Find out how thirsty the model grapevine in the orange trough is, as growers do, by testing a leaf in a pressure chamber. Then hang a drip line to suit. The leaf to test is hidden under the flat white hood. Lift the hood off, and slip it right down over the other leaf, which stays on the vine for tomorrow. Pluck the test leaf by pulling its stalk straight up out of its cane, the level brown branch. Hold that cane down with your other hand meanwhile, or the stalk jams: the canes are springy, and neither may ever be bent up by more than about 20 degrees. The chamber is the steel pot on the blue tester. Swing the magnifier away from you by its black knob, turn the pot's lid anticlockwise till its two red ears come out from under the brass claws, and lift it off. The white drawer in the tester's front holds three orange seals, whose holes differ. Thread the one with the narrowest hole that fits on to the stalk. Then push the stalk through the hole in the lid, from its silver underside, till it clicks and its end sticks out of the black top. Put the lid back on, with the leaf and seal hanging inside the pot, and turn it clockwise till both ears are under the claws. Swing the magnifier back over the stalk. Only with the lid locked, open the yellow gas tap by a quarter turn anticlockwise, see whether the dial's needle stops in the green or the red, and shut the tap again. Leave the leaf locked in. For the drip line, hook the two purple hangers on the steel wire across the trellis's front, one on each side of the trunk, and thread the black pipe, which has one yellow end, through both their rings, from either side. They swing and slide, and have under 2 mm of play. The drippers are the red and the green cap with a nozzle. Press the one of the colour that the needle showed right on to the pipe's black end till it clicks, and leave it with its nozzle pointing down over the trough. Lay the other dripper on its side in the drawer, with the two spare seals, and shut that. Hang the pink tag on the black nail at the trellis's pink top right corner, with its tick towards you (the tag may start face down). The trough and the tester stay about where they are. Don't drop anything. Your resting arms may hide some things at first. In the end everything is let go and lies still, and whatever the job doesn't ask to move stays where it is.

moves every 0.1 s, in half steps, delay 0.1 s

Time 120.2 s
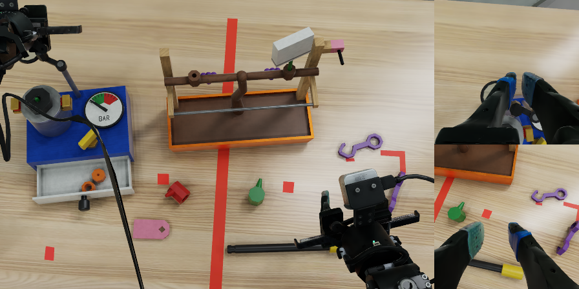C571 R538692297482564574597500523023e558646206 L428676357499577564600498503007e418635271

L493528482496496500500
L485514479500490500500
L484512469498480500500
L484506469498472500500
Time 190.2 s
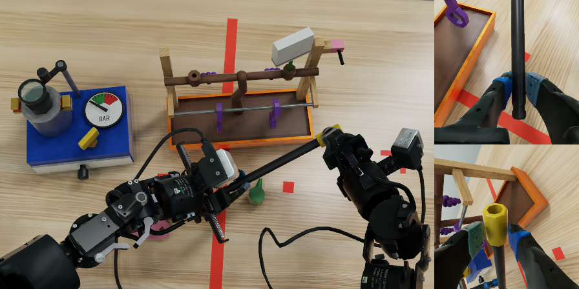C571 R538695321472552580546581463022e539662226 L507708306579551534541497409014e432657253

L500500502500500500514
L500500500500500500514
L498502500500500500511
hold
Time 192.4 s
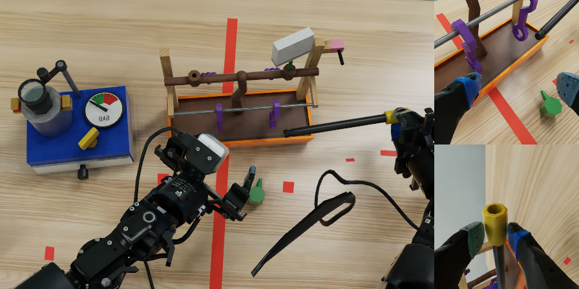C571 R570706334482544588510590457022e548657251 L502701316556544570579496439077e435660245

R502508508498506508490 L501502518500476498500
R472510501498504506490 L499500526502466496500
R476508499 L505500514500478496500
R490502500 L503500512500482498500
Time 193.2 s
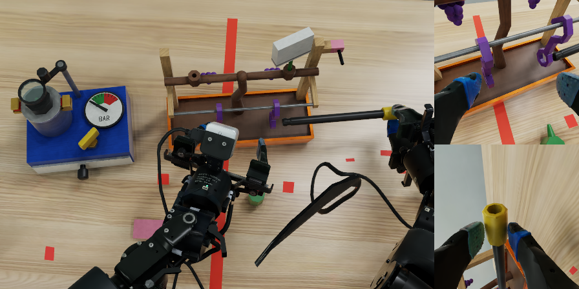C571 R569708336483545588504589455022e549654256 L503700324532541585594493468077e448663244

R504498500 L499498514502484498500
L501496516502482498500
L503496518502484498500
L503496516502488500500
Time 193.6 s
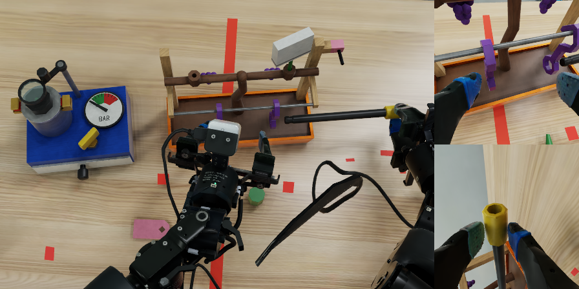C571 R569708336484544588503590456022e549654256 L503700326523541588597491478077e452664244

L500496508502494500500
L500498504
hold
hold
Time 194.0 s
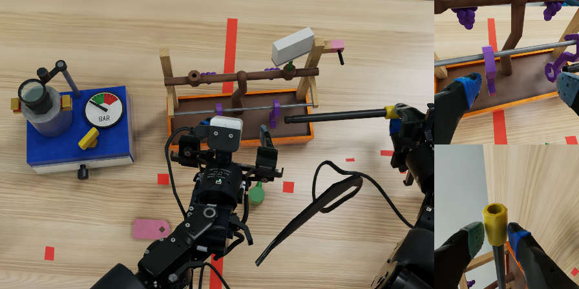C571 R569708336484544588503590456022e549654256 L503699327520540590598491482077e455663245

hold
hold
R498498498 L504502510
R494496494 L507506518
R496496496 L507504512
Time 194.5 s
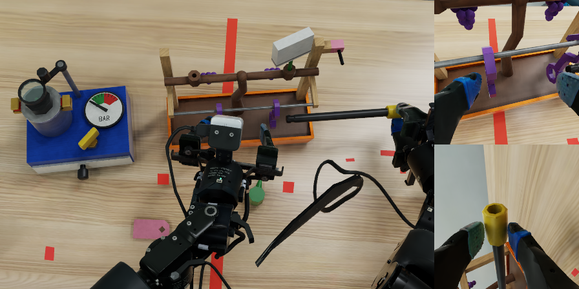C571 R571707336485544588503590456022e549654255 L503700329519539590598492483077e456663245

R488502497 L504506510
R486500499 L505508512
R484502499 L503506516
R488500501 L503506514
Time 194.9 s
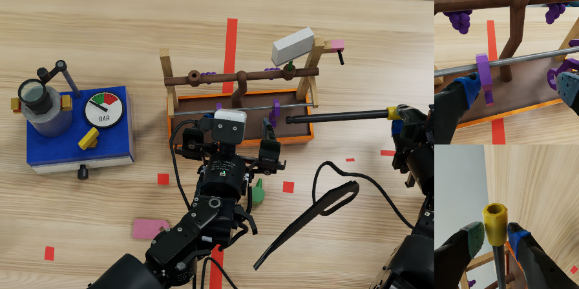C571 R570707335485544588504590456022e547656253 L504701331519539590598492483077e458663248

R494500500e486502505 L503506514
Re488502507 L503506514
R494498502 L502504510e497496518
R494494506 L502502504e493498514
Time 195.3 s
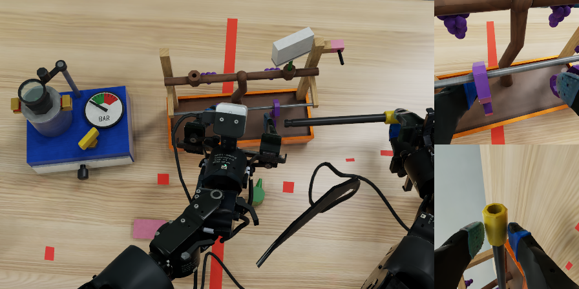C571 R569708334486545588503589455022e546656253 L504702334519539590598491483077e459662250

R494496504
R496498502
R496498502 L496504500
L496502500
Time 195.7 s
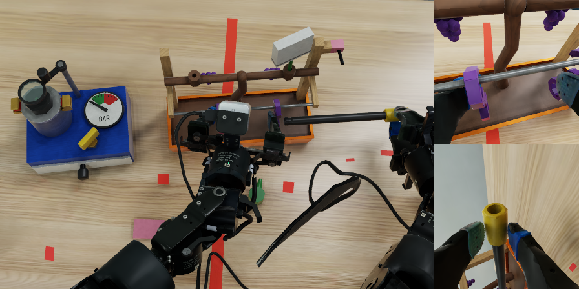C571 R569707335485544588503590456022e546656254 L506701334520539590598490482077e459662252

hold
hold
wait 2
R498500500500502498490 L496502500498500502500
R496498498 L492504500
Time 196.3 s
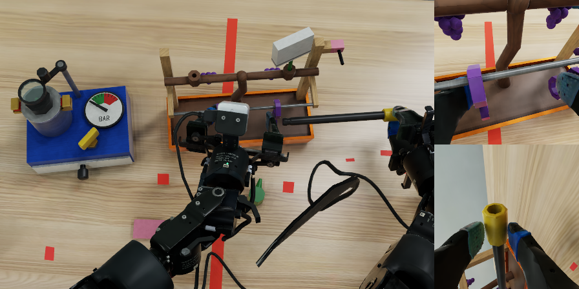C571 R568707335485544588504590456022e545656254 L505702334520540590598491483077e459662252

R496500498 L494502502
R500504496
R502504496
R500504496
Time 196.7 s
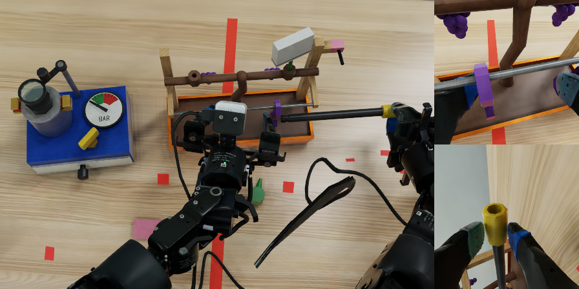C571 R568706336485544589504590457022e544657253 L504702334519540590598492483077e458662252

R502504496
R500504496
R502504498
hold
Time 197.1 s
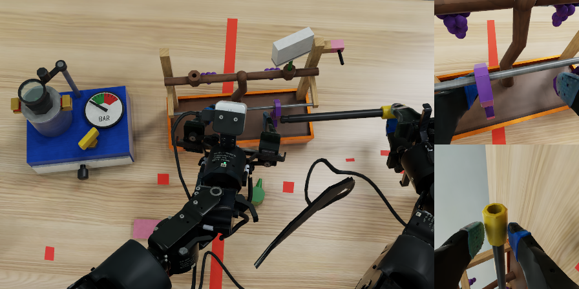C571 R567706336485544589504590456022e544657253 L504702334519540590598492483077e458662252

hold
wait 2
R498500498
R492502498
R488502499
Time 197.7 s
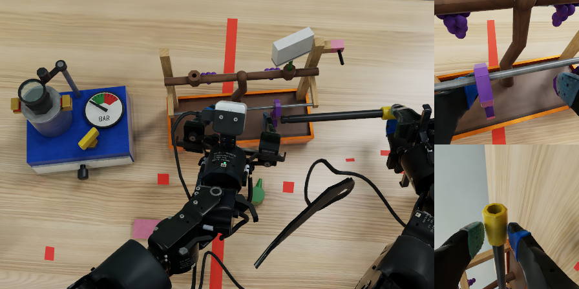C571 R567707335486544589504590456022e544657253 L504702334519540590598492483077e458662252

R486502499
R486500499
R486498499
R482500499
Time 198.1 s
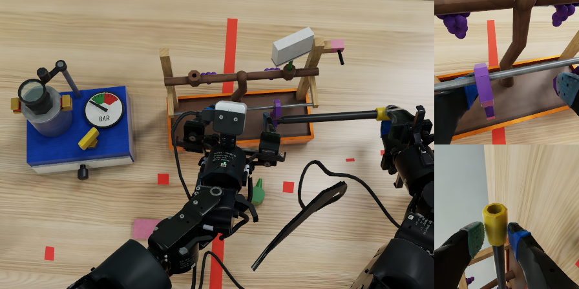C571 R565707335486544589503590456022e542658252 L504702334519540590598492483077e458662252

R480500499
R474502499
R470502499
R470500499
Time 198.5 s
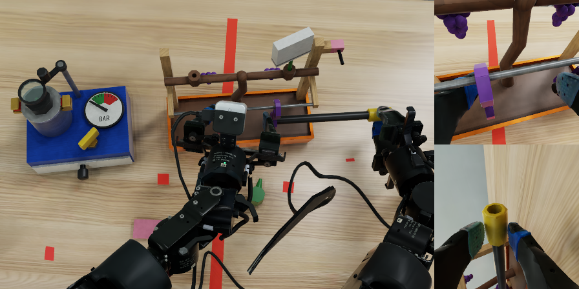C571 R561707335486544589503590456022e538659250 L504702334519540590598492483077e458662252

R468500500
R470500497
R468502496
R468502496
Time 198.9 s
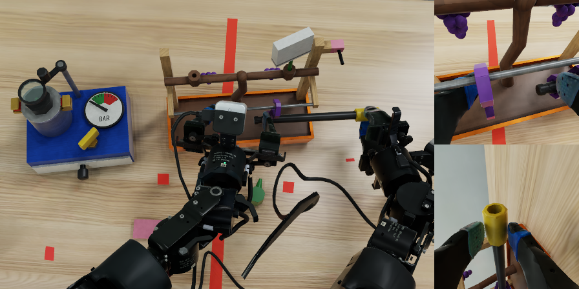C571 R556707335486543589503590456022e534661248 L504702334519540590598492483077e458662252

R468502498
R468502498e493506480
R474502497e497504480
R476502495
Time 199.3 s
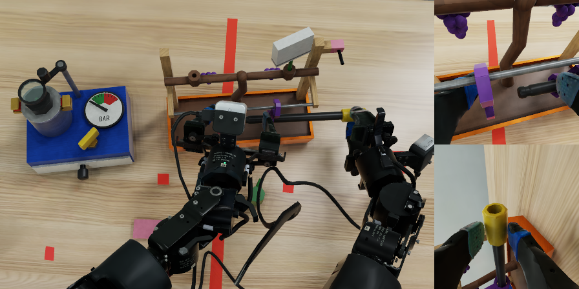C571 R550707334486544589502590456022e531661246 L504702334519540590598492483077e458662252

R490498500
R486500501
R482500501
R478500499
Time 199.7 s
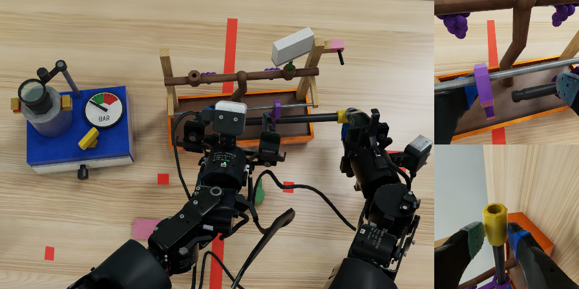C571 R549707334486544589503590456022e530662245 L504702334519540590598492483077e458662252

R480500499
R486502499
R492502498e506502492
R496502498e508502492
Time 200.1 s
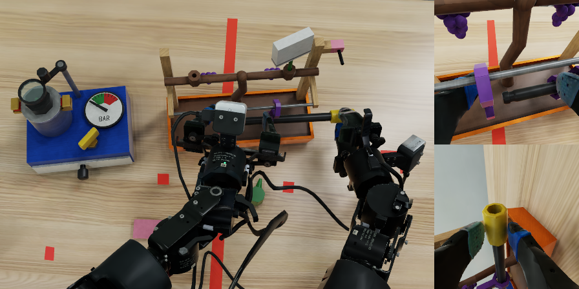C571 R546707334486544589503590456022e529662244 L504702334519540590598492483077e458662252

R494502498
hold
hold
hold
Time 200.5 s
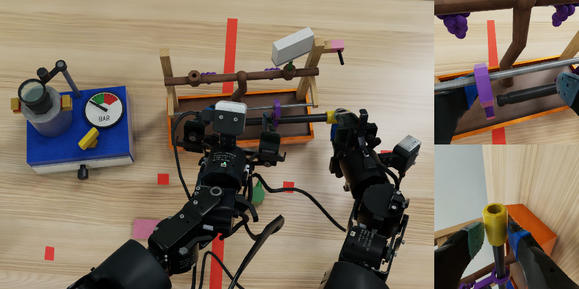C571 R545707334485544589503590456022e529662244 L504702334519540590598492483077e458662252

hold
hold
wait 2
R500498500
R500496500
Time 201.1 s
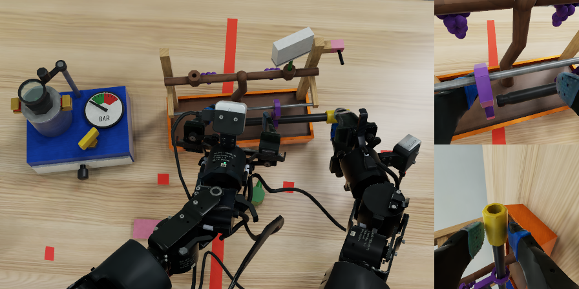C571 R545707334485544588503590456022e529662243 L504702334519540590598492483077e458662252

R490498498
R482498499
R482500499
R480500501
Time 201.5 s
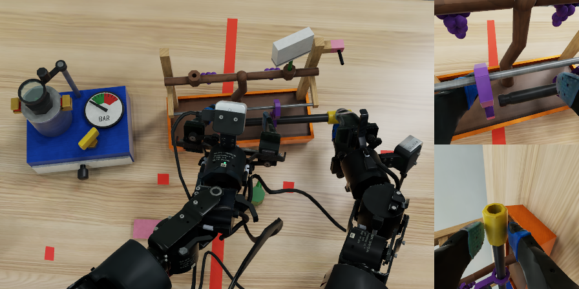C571 R545707334486544589504590456022e529662243 L504702334519540590598492483077e458662252

R478500501
R474502499e500502490
R468502498e497502488
R466504496
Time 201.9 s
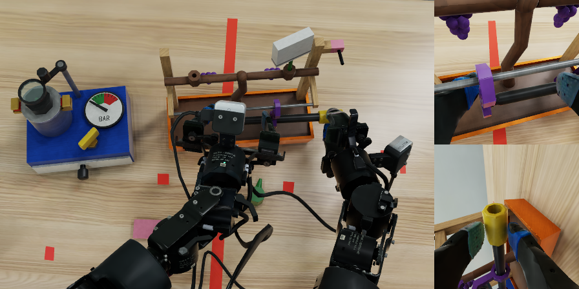C571 R541707334486544589503590456022e528662241 L503702335518540590598492483077e458662252

R470502497 L502502498
R464504496
R474504497
R480502497
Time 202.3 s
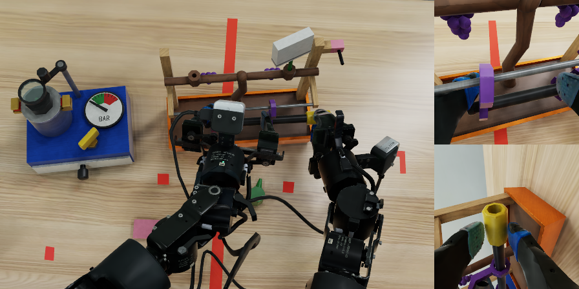C571 R536707333486544589503590456022e526662240 L503702335519540590598492483077e458662252

R480502497e504502492
R476504497e504502492
R482504497
R494500498
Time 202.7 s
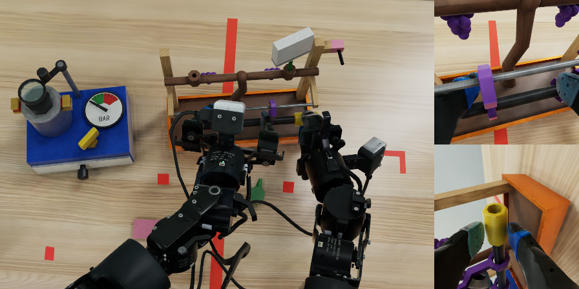C571 R531707333485544588503590456022e525663239 L503702335519540590598492483077e458662252

R486500499
R482500499
R484500499
R488502497
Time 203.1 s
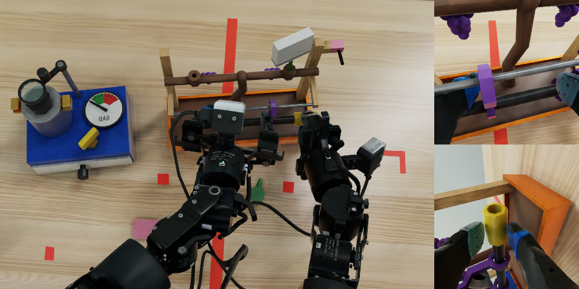C571 R531707333486544589503590456022e525663238 L503702335519540590598492483077e458662252

R494502498
R496502498
R496502498
R496502498
R496502498
R498502498
hold
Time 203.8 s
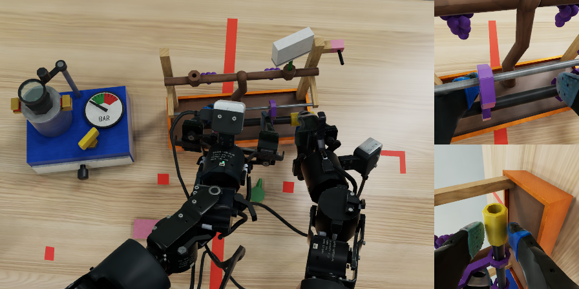C571 R530707333486544589503590456022e524663238 L503702335519540590598492483077e458662252

hold
R498502500500498500517 L494498500
R498502500500498500517 L490496500
R507488478500500502514 L489488481
R514474457 L486486461
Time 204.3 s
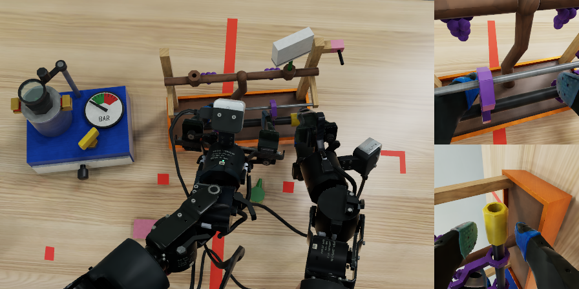C571 R530707332485544588504590456037e524663237 L503701334519540589598491483077e456662251

R510478455500494494500 L479488449498502502500
R502484468499488488500 L471488449496504502500
R495492480499480484500e537500474 L452490458494506502500
R493498486499476482500e545500484 L442496461490510504500
